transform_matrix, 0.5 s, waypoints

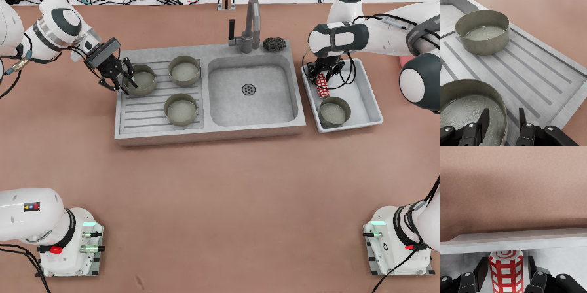R 582 -363 16, -18 -3 -98, 11 -99 1, 55. L 490 365 109, -44 -55 -71, -78 63 0, 41. Camera -99 33 1037, 36 1 -93, 0 -100 -1
right matrix: 0.978 0.114 -0.177 0.582 0.110 -0.993 -0.032 -0.363 -0.179 0.012 -0.984 0.016; gripper: 0.055
left matrix: -0.447 -0.777 -0.442 0.490 -0.551 0.629 -0.548 0.365 0.705 -0.002 -0.710 0.109; gripper: 0.041

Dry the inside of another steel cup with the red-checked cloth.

right matrix: 0.978 0.117 -0.172 0.582 0.115 -0.993 -0.022 -0.363 -0.173 0.002 -0.985 0.016; gripper: 0.000
left matrix: -0.438 -0.786 -0.436 0.489 -0.556 0.619 -0.556 0.365 0.706 -0.001 -0.708 0.110; gripper: 0.000
